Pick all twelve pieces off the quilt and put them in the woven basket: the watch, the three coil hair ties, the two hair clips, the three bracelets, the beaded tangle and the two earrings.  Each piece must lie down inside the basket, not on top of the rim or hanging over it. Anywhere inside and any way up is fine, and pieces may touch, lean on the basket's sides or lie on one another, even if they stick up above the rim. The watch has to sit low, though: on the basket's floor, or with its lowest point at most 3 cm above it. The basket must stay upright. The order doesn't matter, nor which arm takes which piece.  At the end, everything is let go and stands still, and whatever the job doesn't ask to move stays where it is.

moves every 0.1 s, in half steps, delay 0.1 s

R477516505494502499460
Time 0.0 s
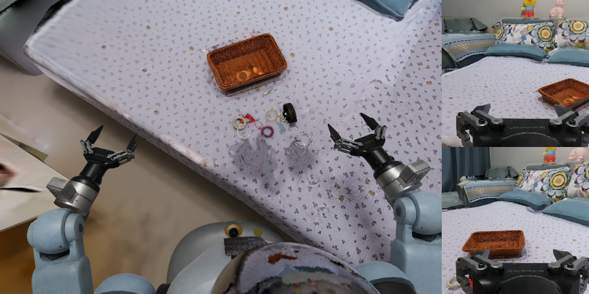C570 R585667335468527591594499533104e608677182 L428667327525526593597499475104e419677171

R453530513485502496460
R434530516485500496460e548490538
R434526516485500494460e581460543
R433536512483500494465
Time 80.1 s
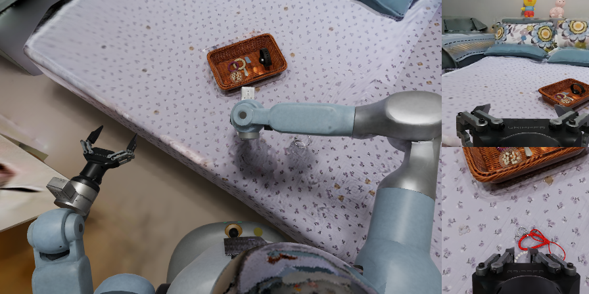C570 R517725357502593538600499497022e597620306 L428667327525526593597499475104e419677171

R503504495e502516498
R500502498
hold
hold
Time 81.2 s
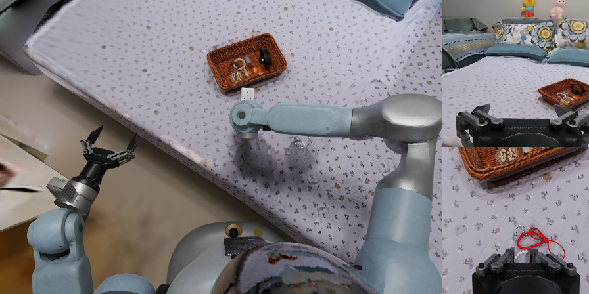C570 R518726357503593537600498495022e596623306 L428667327525526593597499475104e419677171

R497508508
R497508507
R497512507
R499510506
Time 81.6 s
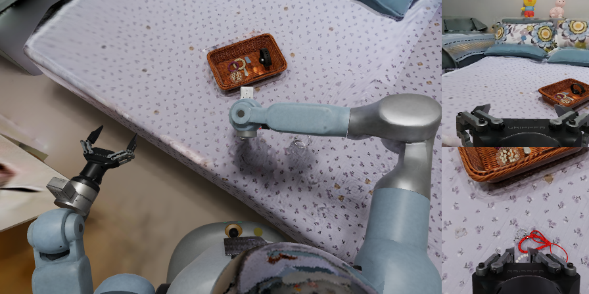C570 R517728359503593538600499495022e595624307 L428667327525526593597499475104e419677171

R501512504
R498514502e502518498
R500512500e502516498
R500510498
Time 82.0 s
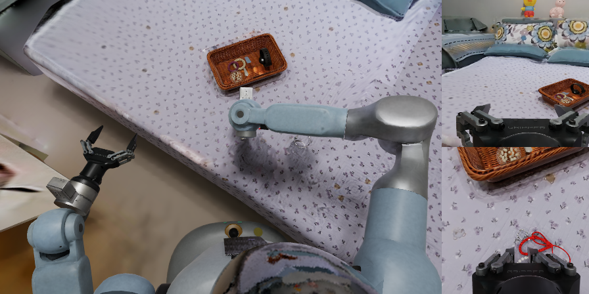C570 R517730360503593537600499496022e595626307 L428667327525526593597499475104e419677171

R500508502
R500510502
R500512500
R498512500
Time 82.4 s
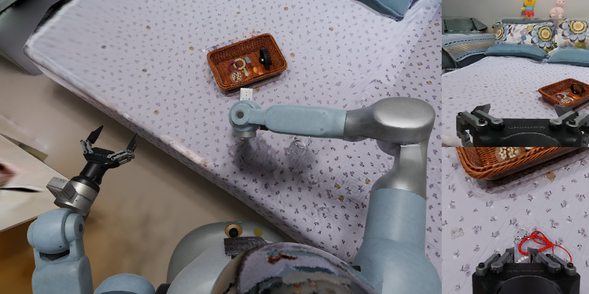C570 R517731360503593538600499496022e595627307 L428667327525526593597499475104e419677171

R498512498
R500500500
R500500500
hold
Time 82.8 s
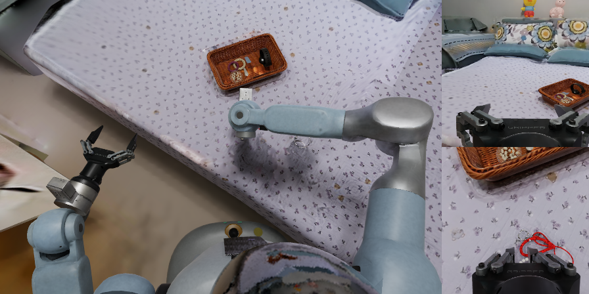C570 R517731361503593538600499496022e595627307 L428667327525526593597499475104e419677171

hold
R500504500502500500491
R500508500502500500491
R499508496500500500482
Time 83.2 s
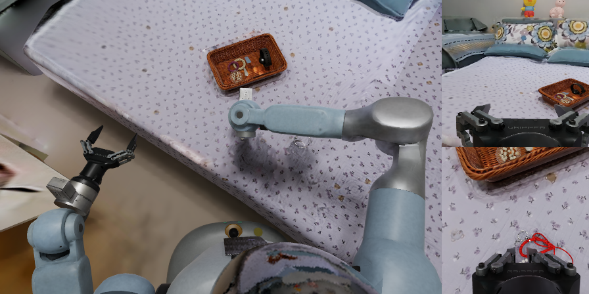C570 R517731361503592539600499495017e594627307 L428667327525526593597499475104e419677171

R499506496498500500486
R501504496498500500494
R499504496
R499504496
